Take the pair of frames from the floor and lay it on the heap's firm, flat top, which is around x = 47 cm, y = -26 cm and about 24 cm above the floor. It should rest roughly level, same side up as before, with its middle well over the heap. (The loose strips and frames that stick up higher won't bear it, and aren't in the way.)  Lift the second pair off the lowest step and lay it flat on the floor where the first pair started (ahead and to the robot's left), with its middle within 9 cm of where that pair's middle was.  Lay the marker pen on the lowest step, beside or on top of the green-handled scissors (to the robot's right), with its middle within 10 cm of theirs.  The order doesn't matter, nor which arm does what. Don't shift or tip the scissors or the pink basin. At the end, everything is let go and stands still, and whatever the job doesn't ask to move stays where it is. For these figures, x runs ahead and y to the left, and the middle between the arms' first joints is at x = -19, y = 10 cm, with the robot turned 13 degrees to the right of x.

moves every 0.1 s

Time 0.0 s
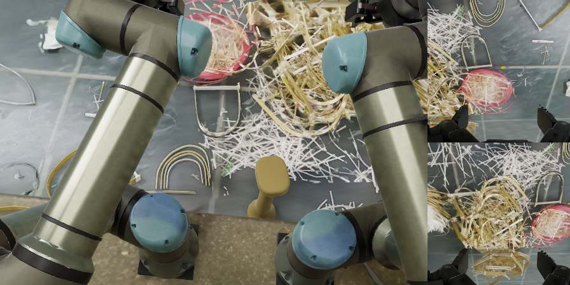C560 R583651407505586551401499511088 L469657421504588547401498513087

R492508501499502500500 L498501499499499500500
R485515503497504500500 L497502499
R469531506494509501500 L494504498498497500500
R459540508492512501500 L493505498497496500500
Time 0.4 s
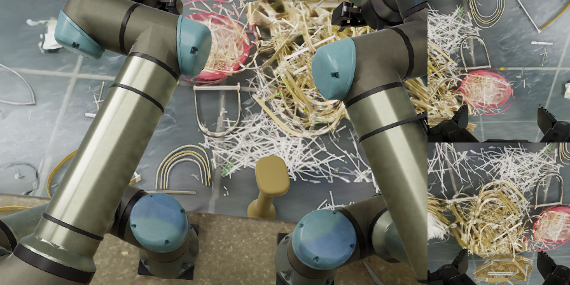C560 R576658409507588547402499518088 L468658420503589546401498511087

R449551510491515502494 L489508496496493500495
R447552510491515502494 L487508496496493500495
R447554510490515502493 L484509494495491500491
R446554510490515502500 L483511494493491500500
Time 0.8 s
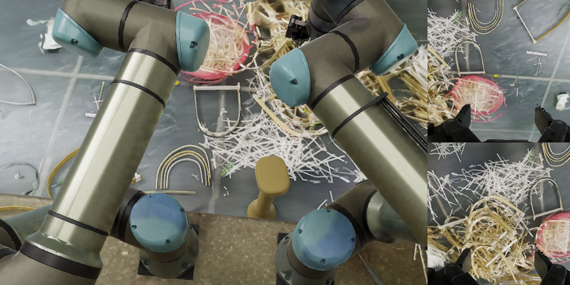C560 R557677413512593534407499536081 L463661419499591541400498501080

R446554510490516503500 L482512493493489499492
R445553510491516504500 L481513493493489499495
R445552510491516505495 L480513492493489499491
R445552511491515505495 L479514492492489499495
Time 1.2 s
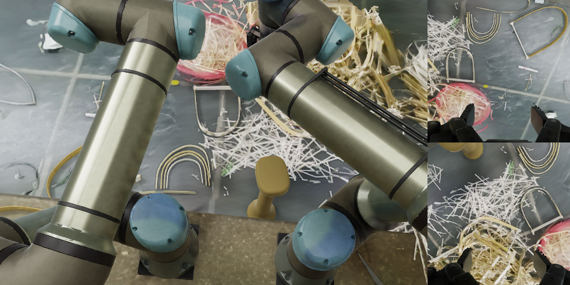C560 R538696417513597521416499554078 L456666416494595532401498488072

R444552511492516506493 L479513493493489498491
R443552511492516506500 L480513493493488497500
R442550511492516506500 L481512493493489497492
R442549511492516507500 L482511493493489498500
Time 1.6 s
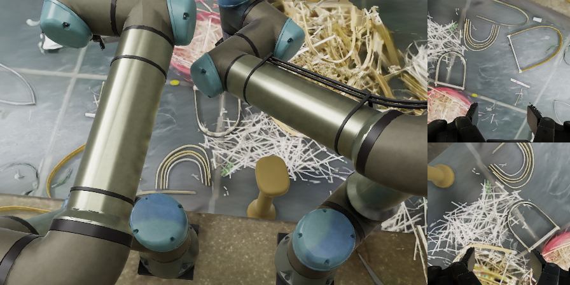C560 R517715422508599509428499570073 L448671414493597522404499474063

R441548512492516507500 L484510494495491498494
R440548511493517508500 L486509495496492498500
R439546512493517508495 L489508496496494498500
R439545512494517509495 L491507497496494498500
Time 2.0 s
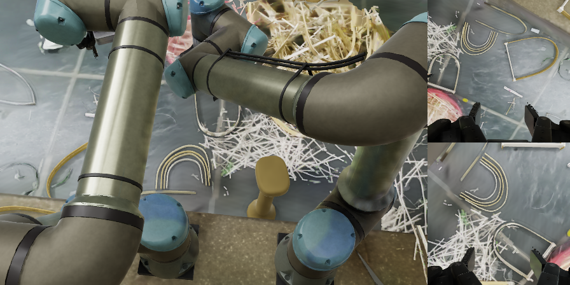C560 R496732427498600500445499583070 L443674412493599515406499465059

R437543513494517510494 L493504498497496499500
R436543512494518510500 L494503498498497499500
R434539513494518510500 L497502499
R433538513495518511500
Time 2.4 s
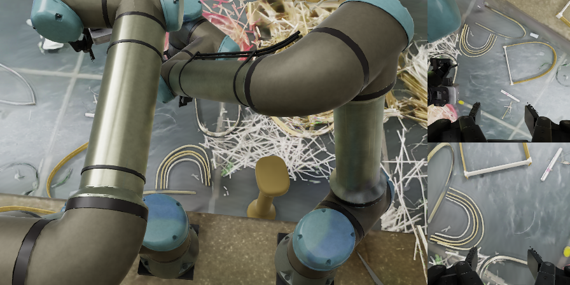C560 R473747433485599495465500594067 L441675412494599513408499461059

R432535514496519512500
R431534513496519512500
R431532514497519512500
R431533514497519512500
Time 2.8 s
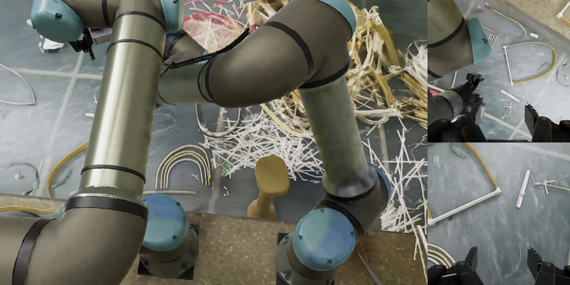C560 R448759439468595497488499599067 L442675412494599513408499462059

R433537514498519512500
R434540514499518511500
R444545511500515510500
R452547510500513508500
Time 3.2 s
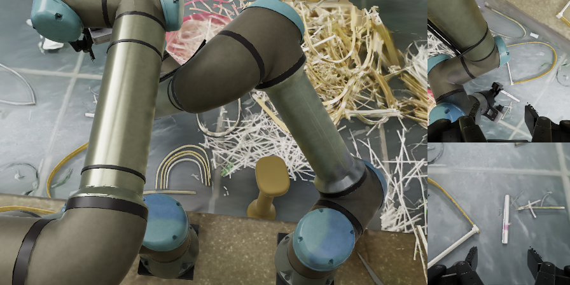C560 R426773444456590504510500600067 L442675412494599513408499462059

R471540506500509505500
R483530504500505503500
R495515501
R497507500
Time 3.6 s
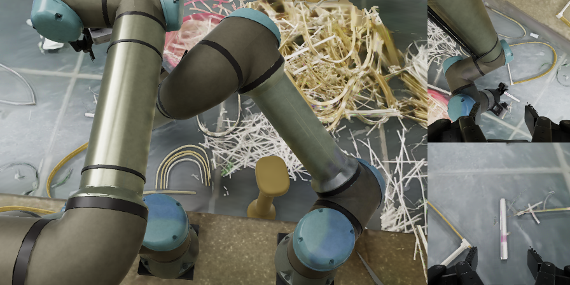C560 R420783446453588507516500599067 L442675412494599513408499462059

hold
hold
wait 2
R494504501500500500473
R488508503500500500473
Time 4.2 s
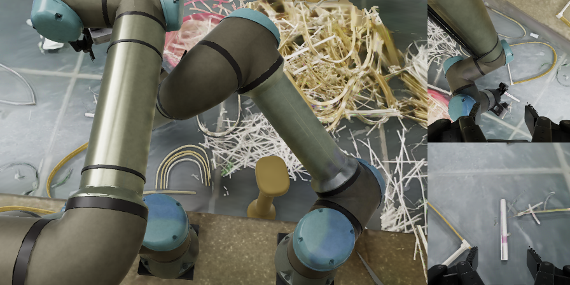C560 R419784446452588507516500599057 L442675412494599513408499462059

R476516506500499500475
R470521508500499500491
R470524507
R476523505
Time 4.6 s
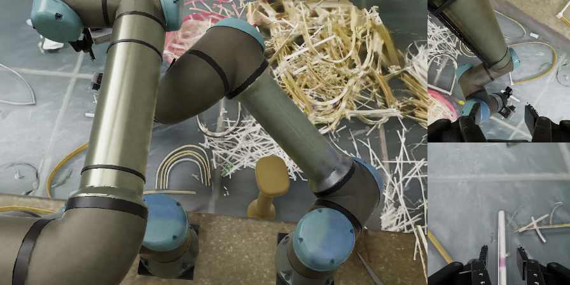C560 R409791449452588507515500599040 L442675412494599513408499462059

R484519502
R489516501
R494512500
R494510501
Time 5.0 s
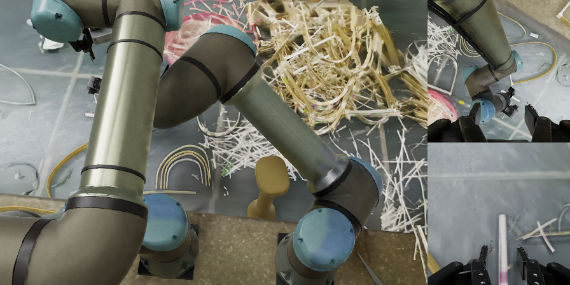C560 R405796449452588507515500599040 L442675412494599513408499462059

R496507501500499500460
R497505501500499500460
R500503500500499499462
R500501500500500499479
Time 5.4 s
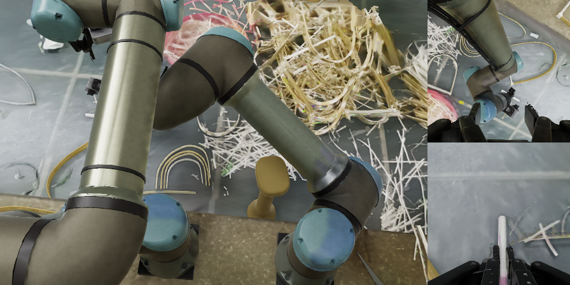C560 R404798449452588507514500599011 L442675412494599513408499462059

R501501500500500499490
R501500500500500500490
R501500500500500500490
hold
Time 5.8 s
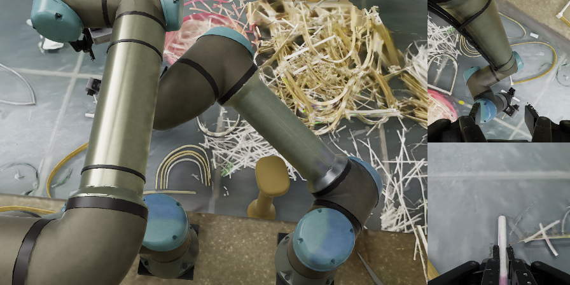C560 R404798449452588507514500599011 L442675412494599513408499462059

R501495500
R501489500
R500476501
R499467501
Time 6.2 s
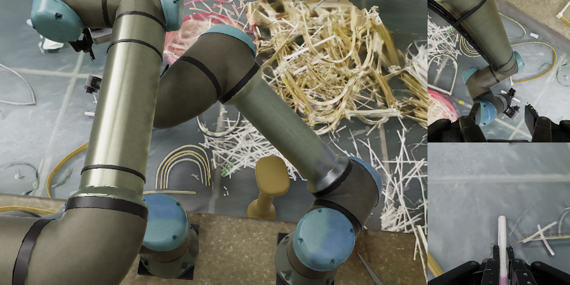C560 R404793449453588506514500599011 L442675412494599513408499462059

R499469501
R500476501
R500487501
R500493501
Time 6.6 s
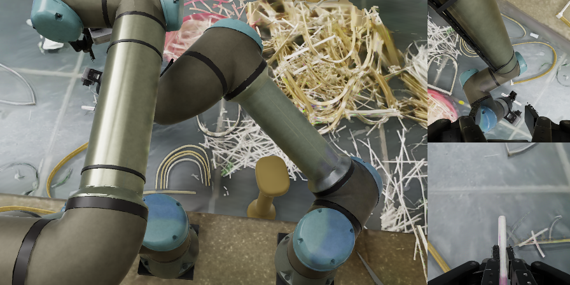C560 R404786449453588506514500599011 L442675412494599513408499462059

R500498501
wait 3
R508494498500499500490
R517490496500497500490
R536481491500493500490
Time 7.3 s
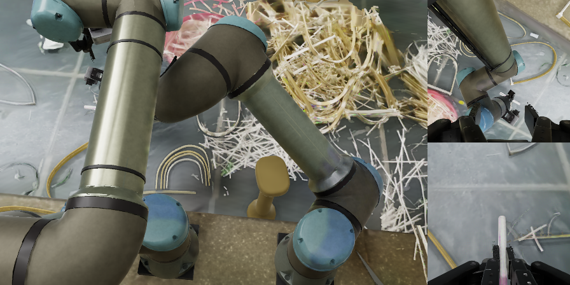C560 R408783448453588505512500599011 L442675412494599513408499462059

R548475488500490501490
R560468484500488501490 L499508499
R563466483500488500490 L498516499500499500500
R565466483500487500490 L496537498499497499494
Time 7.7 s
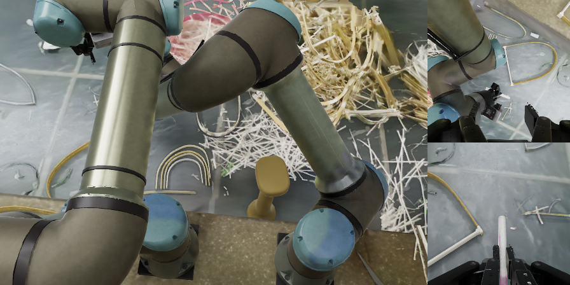C560 R429772442452588498497500600011 L441679412494599513408499461059

R565467483500487500490 L495550498499496499494
R566468483500487500490 L494565497498496499491
R567469482500487500490 L493568497498496499500
R568471483500487500490 L492572497497496498495
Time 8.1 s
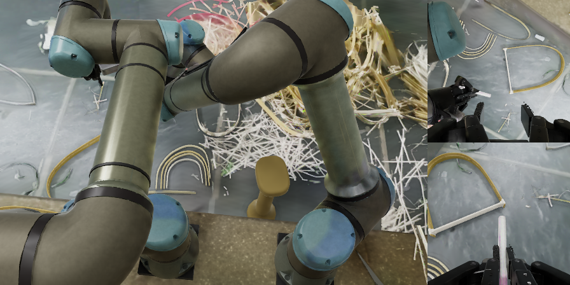C560 R453761435453588491481500598011 L439701411494599510410499457050

R568473483500486500490 L492572496497495498500
R568475482500486500490 L493572496497496498500
R569477482500486500490 L493571496498495499500
R570480481500487500490 L492572497498496498500
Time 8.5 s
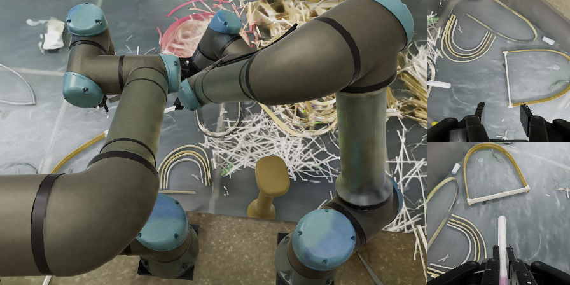C560 R478752427456588483464500593011 L436727410496600507412500452049

R571482482500486500490 L492572496497495498500
R571484481500486500490 L492572496497496498500
R572485482500486501490 L493571496497495499500
R572487481500486500490 L493572496498496499495
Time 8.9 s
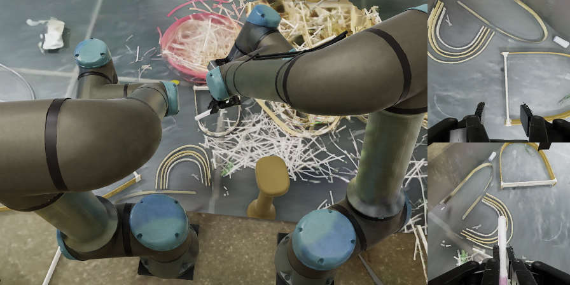C560 R504746420459588475448500586011 L433753409498600503415500447048

R572488481500486500490 L493572496498495498495
R572489481500486500490 L493568496498496498495
R572489482500486500490 L493563496498496498500
R573489482500486500490 L495547497498497499500
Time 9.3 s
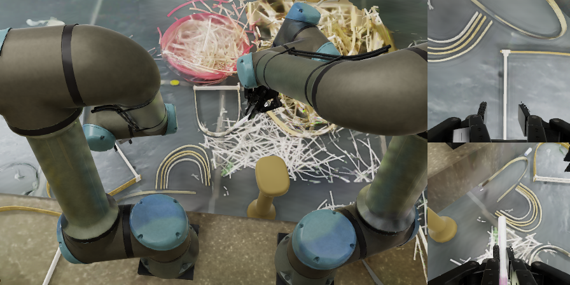C560 R530742412464588468434500575011 L431777408500600501418500443043

R572488482500486500490 L497533497
R572488482500486500490 L499514499
R572488482500486500490 L499506499
R572489479500485500490
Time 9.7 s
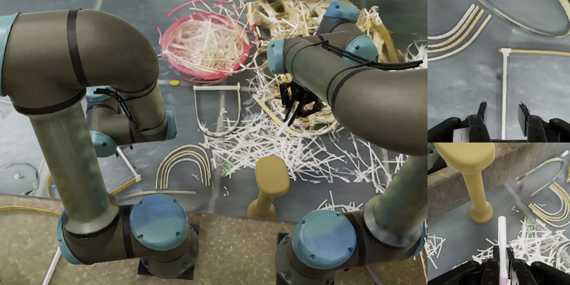C560 R556738404471588462421500562011 L430783408500600500419500442043

R571489478500485500490
R569490472500484500490
R568491469500484500490
R564493462500483500490
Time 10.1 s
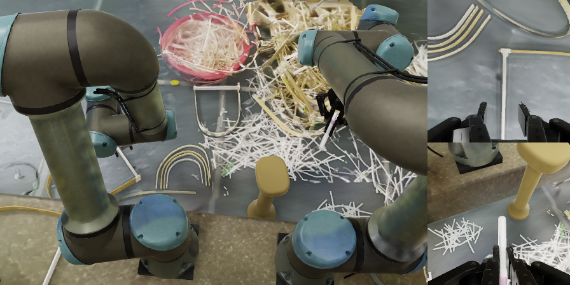C560 R581734393479588457411500545011 L430783408500600500419500442043

R562494457500482500490
R556496449500482500490
R551497445500482500490
R543500438500482500490
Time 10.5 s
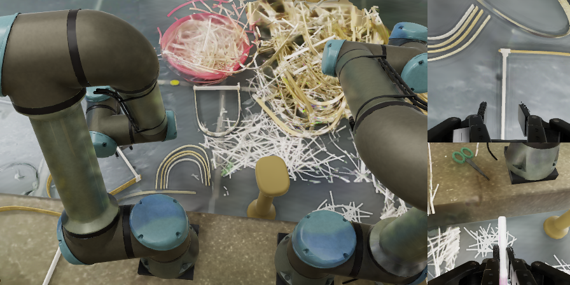C560 R600733373489588454403500523011 L430783408500600500419500442043

R537502435500481500490
R529504430499481500490
R523505429499482500490
R519506428500483500490
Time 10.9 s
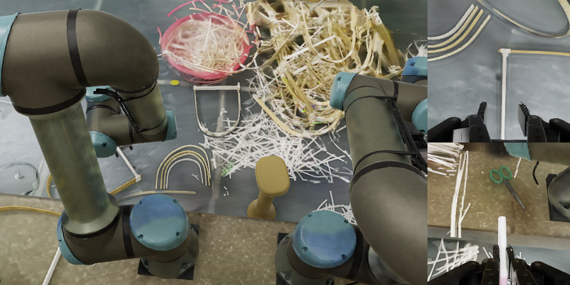C560 R610734348500588452400500500011 L430783408500600500419500442043

R517507427500483500490
R517508428500483500490
R516508427500483500490
R514520439500486500490
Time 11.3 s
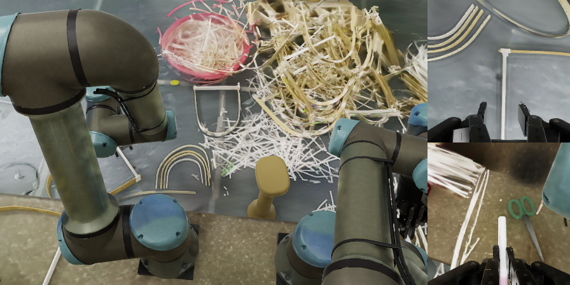C560 R615737321510588453402500479011 L430783408500600500419500442043

R511532450500488500490
R506535473499493500490
R503528488500497500490
R500514500
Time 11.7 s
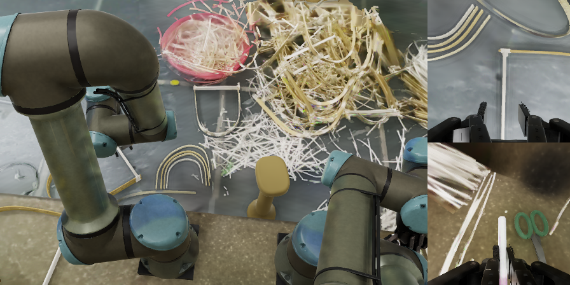C560 R617748312514588454404500471011 L430783408500600500419500442043

R500506500
hold
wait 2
R500507500 L498506502
R500513500 L497513503
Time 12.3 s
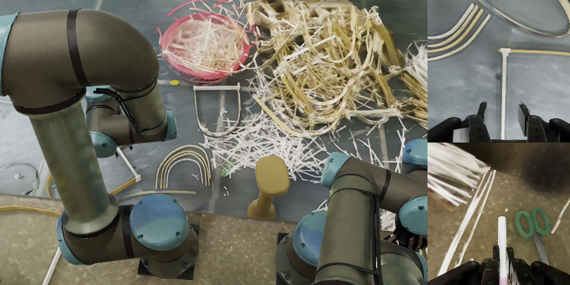C560 R617750312514588454404500471011 L430784408500600500419500442043

R500519500 L494524505
R500519500 L493530505
R500516499 L493528505
R500512499 L495522504
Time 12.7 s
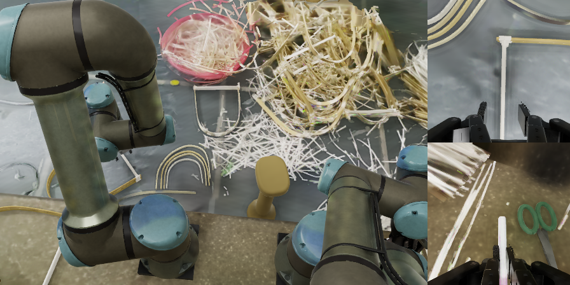C560 R617756312514588454404500471011 L428793410500600500419500442043

R500509500 L497515503
R500509500 L497514502
R499506500 L498509501500500500460
R499503499 L499506501500500500460
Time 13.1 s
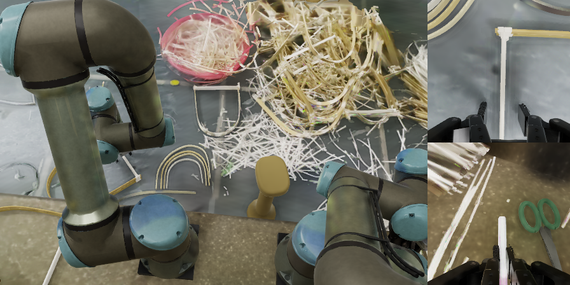C560 R617758312514588454404500471011 L427797411500600500419500442035

R499499500500500500521 L500502501500500500460
R500498500500500500521 L500502500499500500473
R500497502500500500521 L500501500500500500490
R500497502500500500510 L500501500500500500493
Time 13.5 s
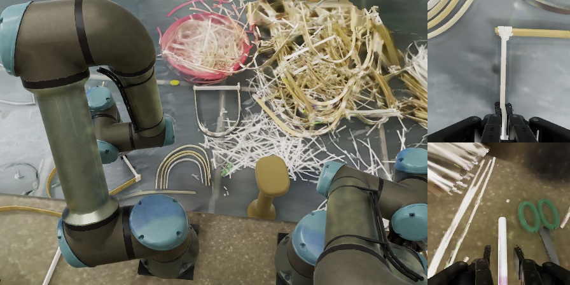C560 R617758312514588454404500471032 L427798411500600500419500442007

R499493504 L500501500500500500493
R498488506 L500501500499500499493
R496477513500500500517 L501495499
R494468517500500500517 L501488499
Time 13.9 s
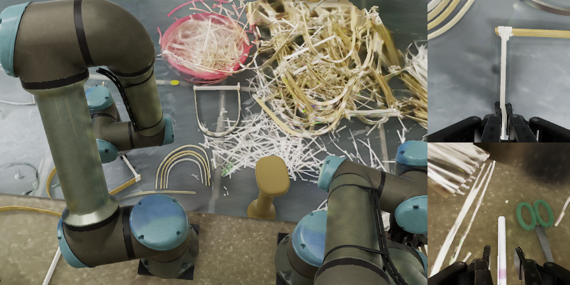C560 R616752315514588454404500471040 L427797411500600499419500442007

R493460522500500500540 L500475500
R492457523500500500530 L500466501
R494465519500500500537 L500468501
R495474514500500500524 L501475500
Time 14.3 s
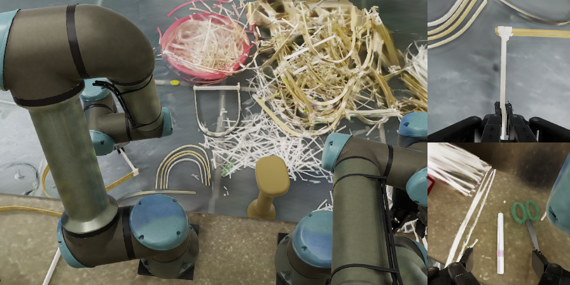C560 R614739322514588454404500471082 L427786411500600500419500442007

R498489506500500500511 L501488500
R499495503 L501494500
hold
hold
L508494503500503500493
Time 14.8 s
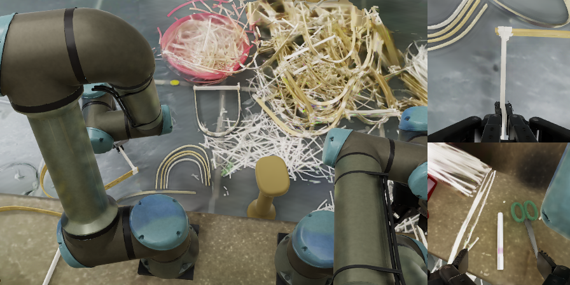C560 R613737323514588454404500471088 L427784411500600500419500442007

L516487506500506500493
L532473512501512500493
L542464516501516500493
L553456520501520500493
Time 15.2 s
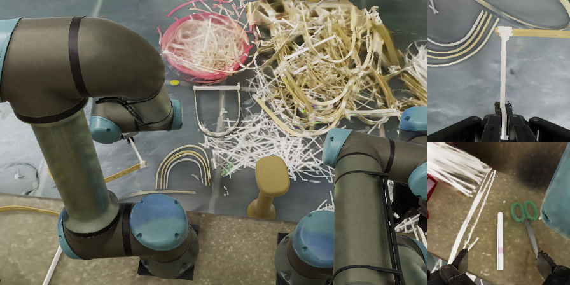C560 R613737323514588454404500471088 L439774414500600500411500455007

L555454520500520500493
L557452522500521500493
L557453522500521500493
L559454523500522500493
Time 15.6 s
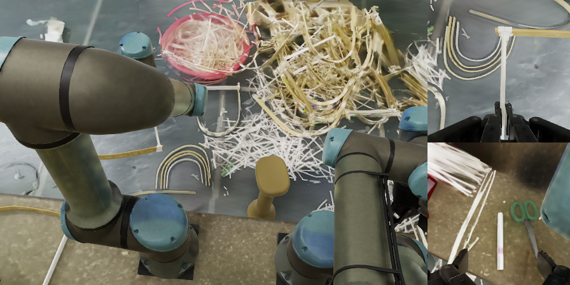C560 R613737323514588454404500471088 L459758421500600499402500480007

L559456522501522500493
L560458523501523500493
L561460523501523500493
L563462524500523500493
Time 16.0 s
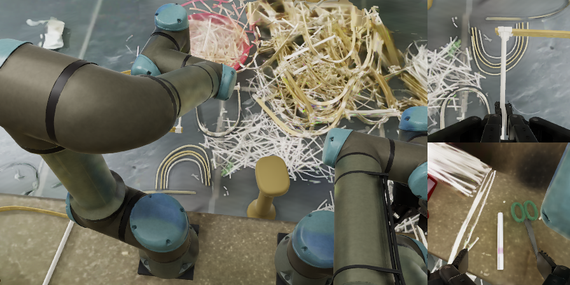C560 R613737323514588454404500471088 L482743429500600500400500508007

L564464524500523500493
L566467524500524500493
L567471524500525500493
L568475525500526500493
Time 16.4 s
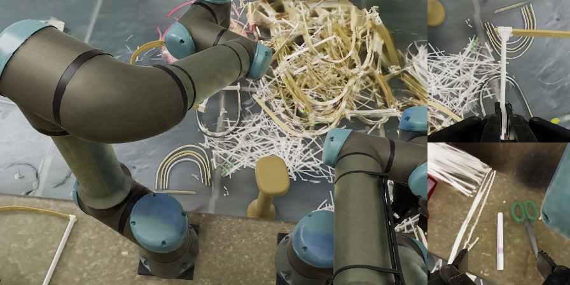C560 R613737323514588454404500471088 L506731436500600500407500538007

L569478526500526500493
L570482526500526500493
L571485526500526500493
L571491526500526500493
